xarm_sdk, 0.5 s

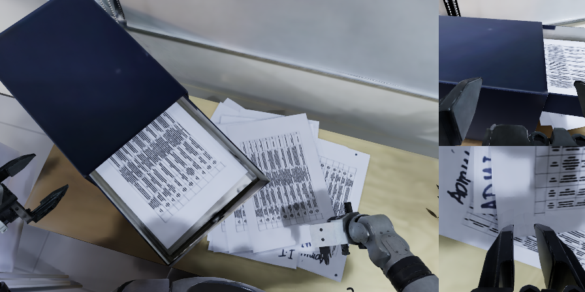R 219 -209 68, 10 19 -98, 92 36 16, 18. L 165 352 315, 84 -47 -26, -49 -87 1, 81. Camera 73 23 957, 30 7 -95, 21 -98 0
right.set_servo_cartesian([218.8, -209.2, 67.6, 170.6, -8.2, 112.8])
right.set_gripper_position(184)
left.set_servo_cartesian([165.4, 351.6, 315.0, 177.6, -74.7, -27.0])
left.set_gripper_position(847)

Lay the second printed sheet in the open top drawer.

right.set_servo_cartesian([204.2, -213.8, 58.2, 172.6, -8.2, 113.0])
right.set_gripper_position(190)
left.set_servo_cartesian([165.4, 351.5, 314.9, 177.5, -74.7, -26.8])
left.set_gripper_position(849)
